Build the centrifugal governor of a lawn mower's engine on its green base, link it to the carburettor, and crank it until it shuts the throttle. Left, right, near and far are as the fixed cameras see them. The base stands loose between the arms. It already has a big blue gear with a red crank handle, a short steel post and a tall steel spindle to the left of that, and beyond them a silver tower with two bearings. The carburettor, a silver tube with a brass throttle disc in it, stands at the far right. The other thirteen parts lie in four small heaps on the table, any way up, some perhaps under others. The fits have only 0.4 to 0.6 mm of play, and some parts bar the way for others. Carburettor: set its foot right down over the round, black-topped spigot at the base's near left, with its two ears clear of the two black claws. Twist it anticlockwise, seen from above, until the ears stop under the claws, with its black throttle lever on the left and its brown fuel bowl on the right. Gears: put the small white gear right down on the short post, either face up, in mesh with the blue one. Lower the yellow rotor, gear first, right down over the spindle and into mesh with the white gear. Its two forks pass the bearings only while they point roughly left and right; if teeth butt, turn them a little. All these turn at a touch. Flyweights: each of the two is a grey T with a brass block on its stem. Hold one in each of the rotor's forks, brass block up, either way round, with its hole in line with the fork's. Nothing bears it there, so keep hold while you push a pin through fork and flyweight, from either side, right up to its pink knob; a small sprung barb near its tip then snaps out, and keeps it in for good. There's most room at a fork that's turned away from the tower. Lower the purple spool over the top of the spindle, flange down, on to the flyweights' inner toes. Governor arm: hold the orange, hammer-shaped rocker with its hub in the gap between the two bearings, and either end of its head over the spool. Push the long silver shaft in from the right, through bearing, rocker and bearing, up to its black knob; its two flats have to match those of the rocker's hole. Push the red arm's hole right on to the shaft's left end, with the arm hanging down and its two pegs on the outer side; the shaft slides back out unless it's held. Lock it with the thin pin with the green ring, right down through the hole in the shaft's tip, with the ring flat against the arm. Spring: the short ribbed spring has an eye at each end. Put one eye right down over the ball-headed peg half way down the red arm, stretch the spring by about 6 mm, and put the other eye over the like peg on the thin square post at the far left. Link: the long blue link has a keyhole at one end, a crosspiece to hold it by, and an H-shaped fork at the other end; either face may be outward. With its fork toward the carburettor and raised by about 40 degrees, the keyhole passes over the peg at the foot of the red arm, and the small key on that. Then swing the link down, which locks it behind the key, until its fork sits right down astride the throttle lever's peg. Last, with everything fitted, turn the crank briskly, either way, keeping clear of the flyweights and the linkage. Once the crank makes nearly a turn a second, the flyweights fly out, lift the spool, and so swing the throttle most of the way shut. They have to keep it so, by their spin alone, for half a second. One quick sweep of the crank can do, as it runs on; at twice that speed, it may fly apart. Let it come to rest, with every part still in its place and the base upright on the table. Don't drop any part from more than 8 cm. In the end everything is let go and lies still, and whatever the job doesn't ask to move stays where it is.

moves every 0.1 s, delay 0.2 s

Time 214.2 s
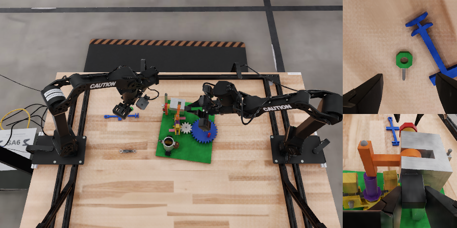C565 R520730363416550520516488598019 L457748377486599508450500413044

hold
hold
hold
L499504501500500500487
L499508501500500500487
L499516502500500500492
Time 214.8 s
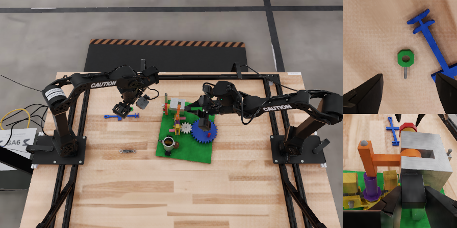C565 R520730363416550520516488598019 L457749378485599508449500414042

L498520502
L497519502
L498514501
L499511501
L499510501
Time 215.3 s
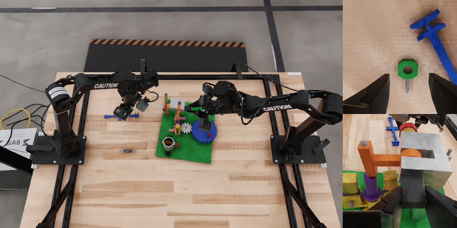C565 R520730363416550520516488598019 L456756379485599508450500413032

L499507500
L499505500
hold
hold
L499500500500501500475
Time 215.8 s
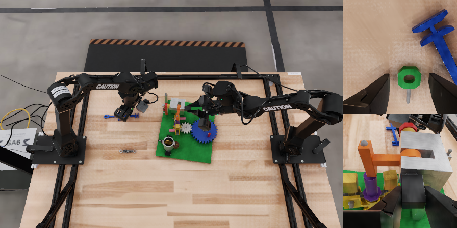C565 R520730363416550520516488598019 L455760379485599508450500413032

L499500500500501500475
L500500500500500500486
L500500499500500500489
L501499500500500500489
L499500500500500500489
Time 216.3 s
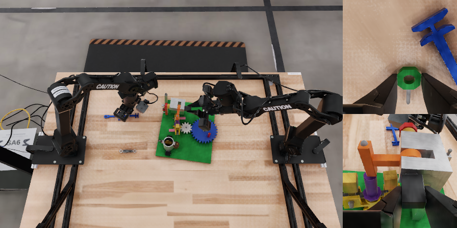C565 R520730363416550520516488598019 L455760379485599508449500414019

hold
hold
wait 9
L501494501
L500490500
L500481500
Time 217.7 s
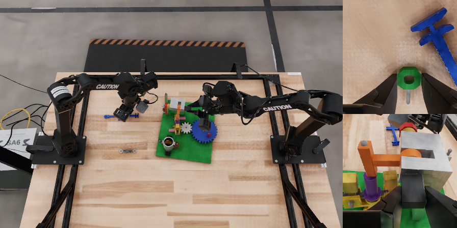C565 R520730363416550520516488598019 L455760379486599509449500414019

L500475500
L500479500
L500487500
L501494500
L501498500
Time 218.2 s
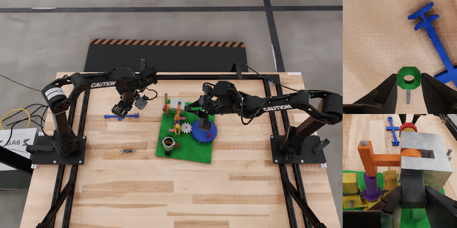C565 R520730363416550520516488598019 L455751379485599508449500414019

hold
hold
L509493502501497493490
L519487503501494487490
L536471505502489474490
L548459506502487464490
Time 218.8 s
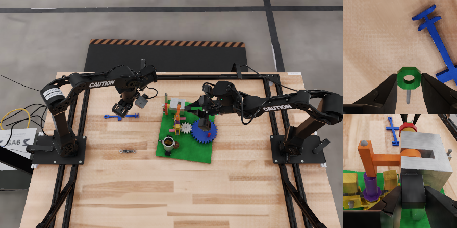C565 R520730363416550520516488598019 L457748380490599509451503413019

L550451506500488460490
L547449504499490461490
L545447501496492459490
L545446497494495457490
L538456494492500459490
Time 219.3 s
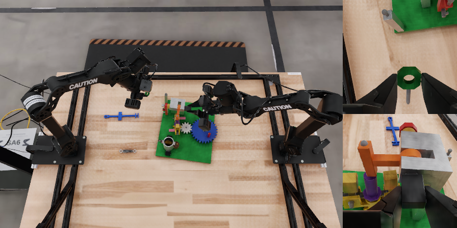C565 R520730363416550520516488598019 L480728382547587513480525405019

L531466490491503461490
L519483484491507467490
L510494480491509472490
L499505475491511477490
L492510471492512480490
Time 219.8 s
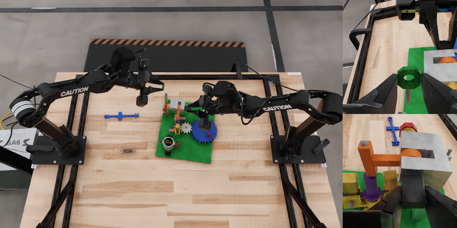C565 R520730363416550520516488598019 L495711379589545504495519402019

L493515475494510487490
L497516481496507492490
L502511491499503496490
L503508496
L502504500
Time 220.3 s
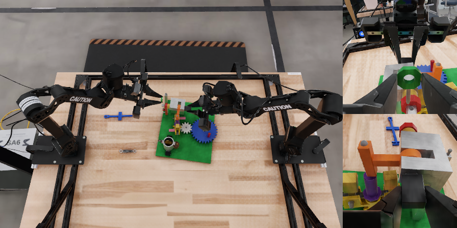C565 R520730363416550520516488598019 L494716367598516485483511402019

L501502500
hold
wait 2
L500502500
L501504501502500500490
L501505500
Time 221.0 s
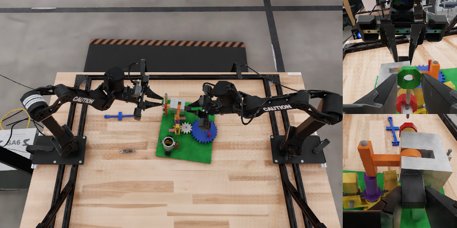C565 R520730363416550520516488598019 L495718366598515484482511402019

L502505500502500500490
L501505501
L501505501
L500505501
L500503501
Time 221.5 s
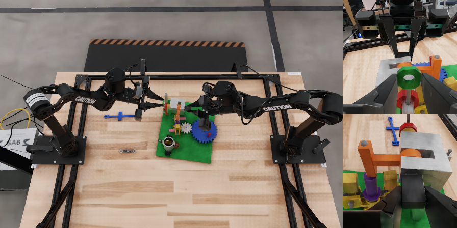C565 R520730363416550520516488598019 L495720366598516484482513402019

L500502500
hold
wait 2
L500502501
L501504501
L500504501
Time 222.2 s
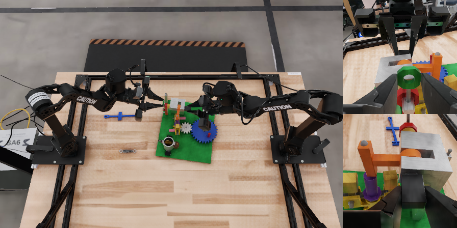C565 R520730363416550520516488598019 L495721366598515484482513402019

L500504501
L500504501
L500504501
L500503501
L500504501
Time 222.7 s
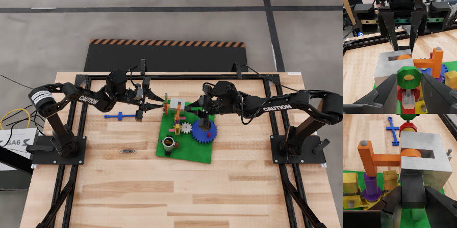C565 R520730363416550520516488598019 L495723366598515484482513402019

L500504500
L500504500
L500505501
L500504501
hold
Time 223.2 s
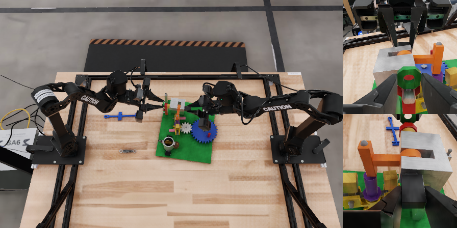C565 R520730363416550520516488598019 L495725367598515484482513402019

hold
hold
hold
R500500500500500500514 L500501500500500500514
R500500500500500500509 L500501500500500500509
R501500500500500500506 L500501500500500501506
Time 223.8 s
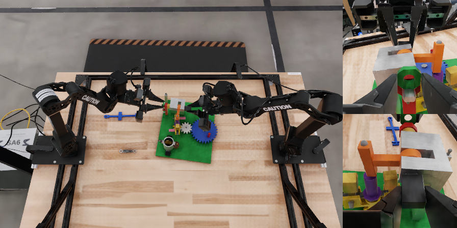C565 R520730363416550520516488598019 L495726367598515484482514403020

hold
hold
hold
hold
hold
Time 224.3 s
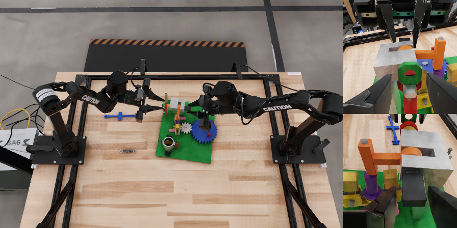C565 R520730363416550520516488598027 L495726367597516485482513402028

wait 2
R504496499 L495497501
R509493498 L490496501
R516487496 L480494503
R521483495 L474491504
R517486496 L477505485493499509517
R511491498 L484519466485497518517
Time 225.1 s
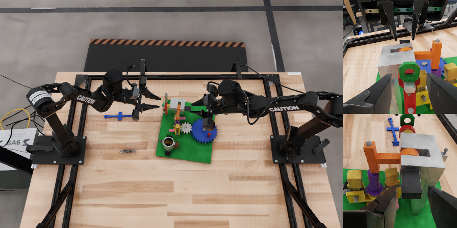C565 R524726362416550520516488598027 L490724368598516485483514402028

R505496499 L489534455482497527511
L491541455482496531500
L492541459487496534500
L491539463490497536500
L484534465495498538500
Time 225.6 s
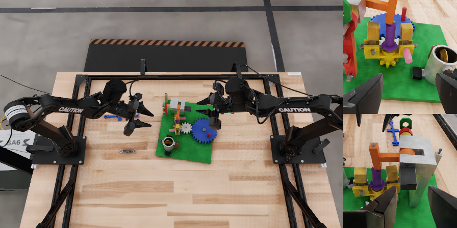C565 R529723361416550520516488598027 L483734352588543481486487402044

L478530466499499539500
L466521470505500539500
L457514472509502538500
L450503480513504534500
L448495486515506531500
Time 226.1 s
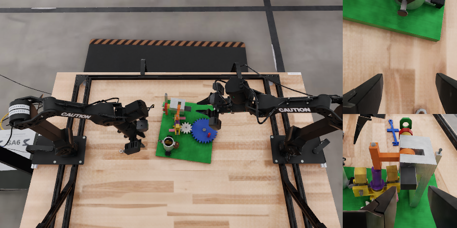C565 R529723361416550520516488598027 L471750333539591482503480402044

L461494494512505521500
L475494497508503512500
L489497500504501505500
L497499500
hold
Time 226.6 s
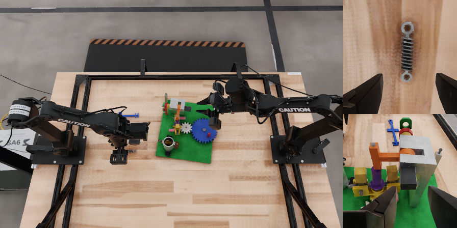C565 R529723361416550520516488598027 L452748328500600499499499400044

hold
hold
hold
L500504501500500501480
L500509501500499501480
L500516500500500500487
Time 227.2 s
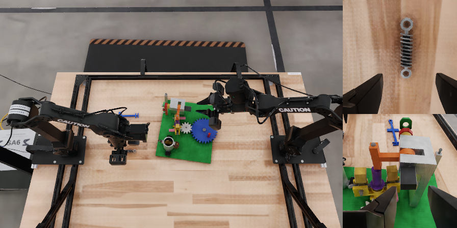C565 R529723361416550520516488598027 L452748328500600500499500400044

L500522500
L500520500
L499515501
L500511500
L499511500
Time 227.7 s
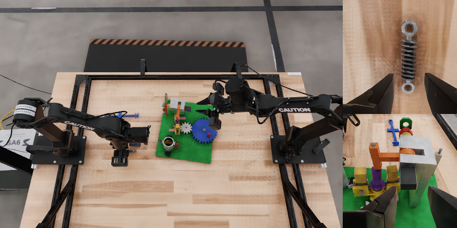C565 R529723361416550520516488598027 L452756328499600500500500400025

L500508500
L500505500
L500502500
hold
L499501500500500500475
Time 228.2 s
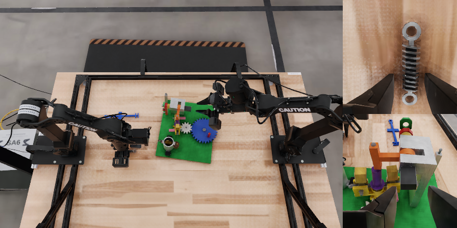C565 R529723361416550520516488598027 L452760328499600500500500400025

L499501500500500500475
L499501500500500500487
L499501500500500501487
L499500500500500500487
hold
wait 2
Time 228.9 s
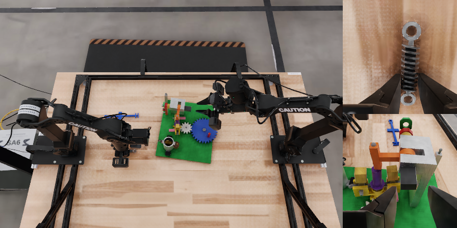C565 R529723361416550520516488598027 L452760328500600500500500400013

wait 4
L500495500
L501489500
L501480500
L502474500
L501479500
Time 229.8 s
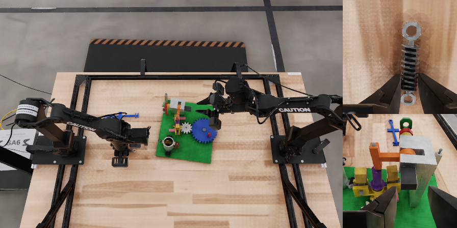C565 R529723361416550520516488598027 L452757328499600500500500400013

L501486500
L501493500
L502497500
hold
hold
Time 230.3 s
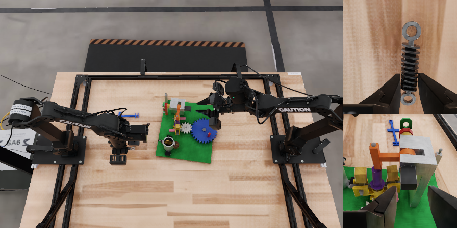C565 R529723361416550520516488598027 L452750328499600500500500400013

hold
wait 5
R495494506499499502540 L508494505500507499490
R491487512499498505540 L515489510500514498490
R486480528498495511540 L527478522501529496490
R482476541498492515520 L535471531503539495490
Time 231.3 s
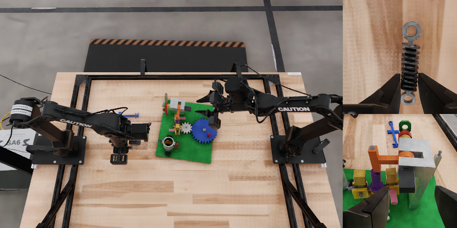C565 R527721362415549519516489598049 L454748329500600500494500400013

R489495547497491514508 L538469539505544495490
R498519545497491511500 L534472541506544496490
R508537534497492508500 L529477545506543497490
R514540526497493506500 L525481547507543498490
R513531514497495503500 L521488551508544500490
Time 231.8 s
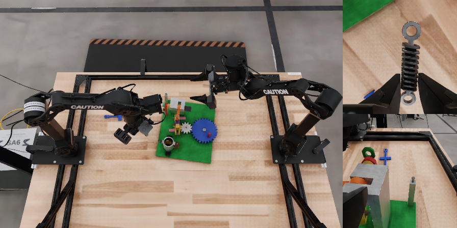C565 R523722382405530506505497600079 L471736347509600502433507426013

R509519507498497502500 L518493553508544500490
R504509502 L514498556508543501490
R501504501 L511501557509543502490
L513505537506529501490
L516509516503514501490
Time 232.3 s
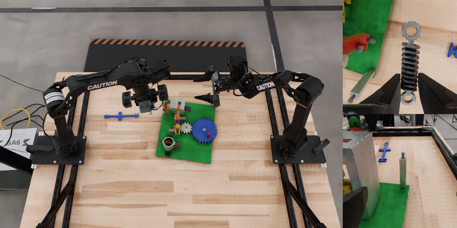C565 R528733388403525499499500600079 L480731370512599505402513487013

L514508502500503501490
L510504500
L504501500
hold
hold
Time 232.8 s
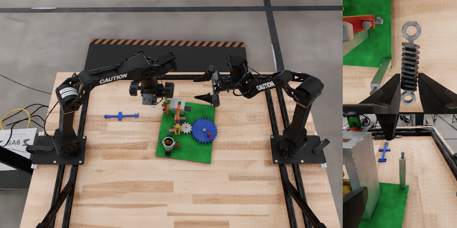C565 R528733388403525499499500600079 L487734380513599506402512514013

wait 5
L502501500
L506500499501500499490
L512500497502500498490
L517500497
L518500497501499498490
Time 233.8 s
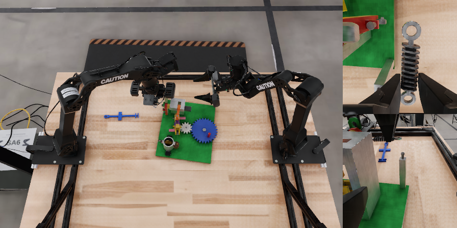C565 R528733388403525499499500600079 L488735380513599506402512514013

L517501497
L511501498501500499490
L508500499
L503500499
hold
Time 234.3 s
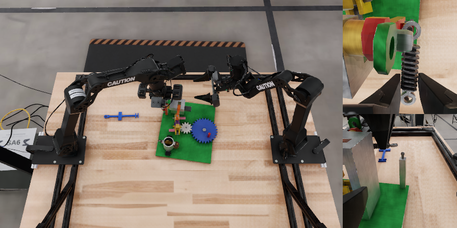C565 R528733388403525499499500600079 L496735378516598508402514514013

hold
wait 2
L500502500
L500504501
L500503501
L500504500
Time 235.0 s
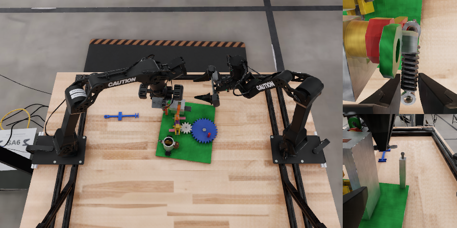C565 R528733388403525499499500600079 L496736378516598508402514514013

L500505501
L500504501
L500503500
L501504500
L500504500
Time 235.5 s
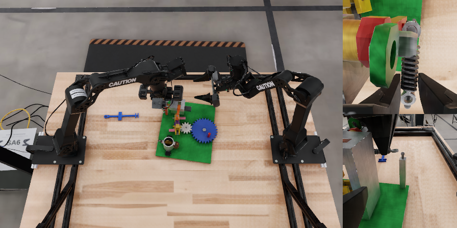C565 R528733388403525499499500600079 L496738378516598508402515514013

L500502499
hold
hold
hold
hold
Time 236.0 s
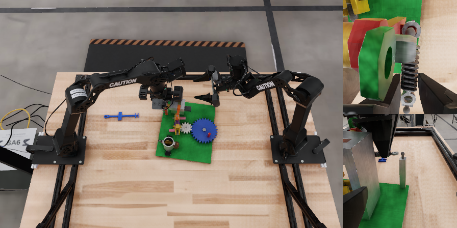C565 R528733388403525499499500600079 L496739378516598508402514514013

L501498501506499499490
L500497502511499498490
L501497505510499498490
L501497506506499498490
L500498507501500499490
L500499507
L501499505498500500490
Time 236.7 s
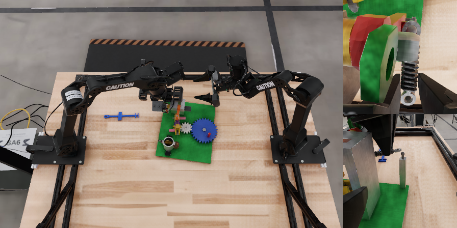C565 R528733388403525499499500600079 L497738380518596520402515514013

L502499503
hold
hold
hold
hold
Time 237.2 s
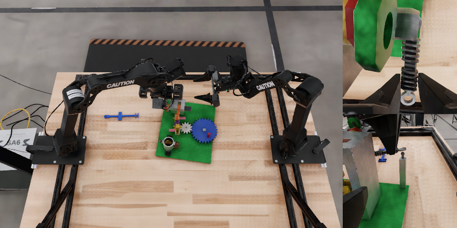C565 R528733388403525499499500600079 L497737382518597519402515515013

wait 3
L500502500497500501490
L500504500494501501490
L500505500493501502490
L500505499492500502490
L500506499490500502490
L500506499490500501490
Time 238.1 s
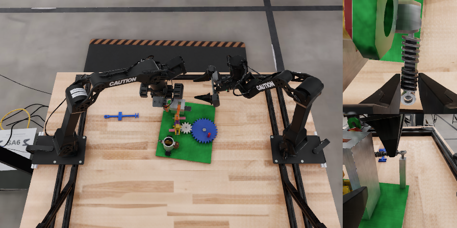C565 R528733388403525499499500600079 L497739382516598511402515514013

L500503499494500501490
hold
hold
hold
hold
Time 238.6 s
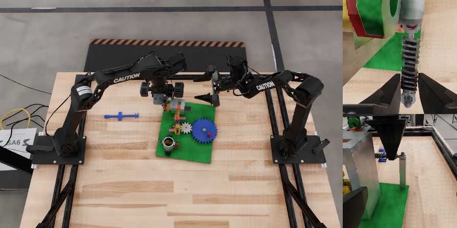C565 R528733388403525499499500600079 L497740381515599501402515512013

hold
L500500501500500500514
L500501500500500500509
L499501500500500500507
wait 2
L501498500
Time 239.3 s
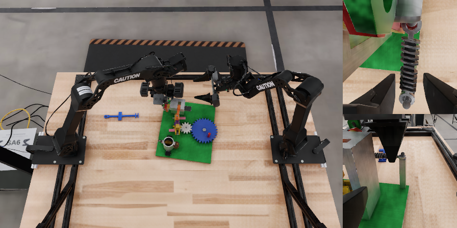C565 R528733388403525499499500600079 L497741382514599501402514512022

hold
hold
L499494500
L498489500
L497478500
L496468500
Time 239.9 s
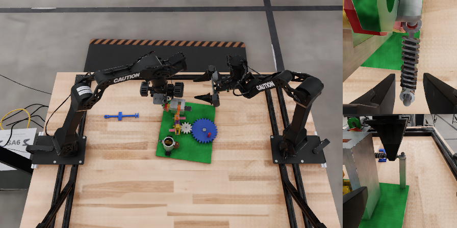C565 R528733388403525499499500600079 L497739382515599501402514512022

L485480501495482502523
L476495503490464504523
L471510504487453506514
L470515503486450507500
L470517501487450508500
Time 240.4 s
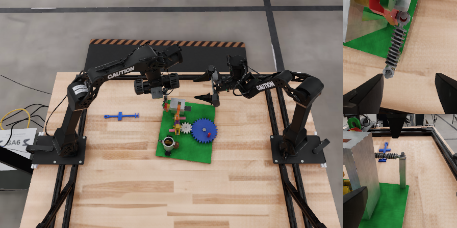C565 R528733388403525499499500600079 L490731383511599498403510480044

L470516500488450509500
L470514499489450510500
L470514497489449511500
L470514495489449512500
L470513494490450513500
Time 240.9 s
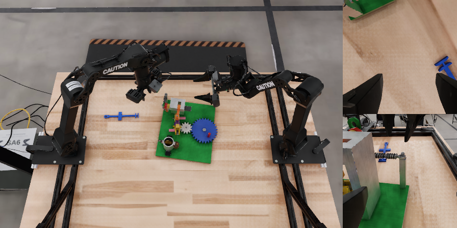C565 R528733388403525499499500600079 L476738383503599485446489417044

L471512493490450514500
L471511491490451515500
L472510490490451516500
L472510489491451517500
L473509488491452519500
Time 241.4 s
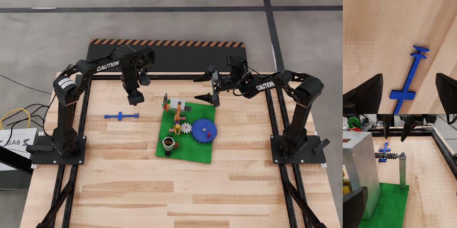C565 R528733388403525499499500600079 L460744379499595468541472414044

L474509487491452520500
L476507486491454520500
L477506485491457519500
L484504490494470514500
L490503493496481509500
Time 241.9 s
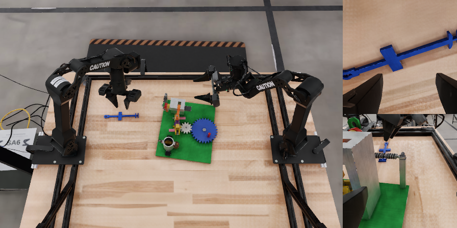C565 R528733388403525499499500600079 L448748374500590456595486471044

L497501496498492504500
L499500498499497501500
hold
hold
hold
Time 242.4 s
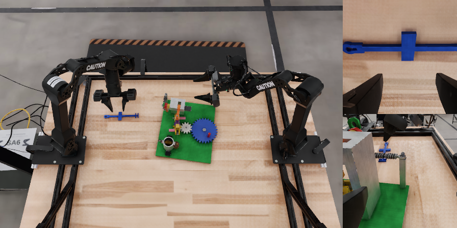C565 R528733388403525499499500600079 L443749370502587450600499502044

hold
L500504498500500500482
L500508497500500500482
L500515492500500501488
L501519490
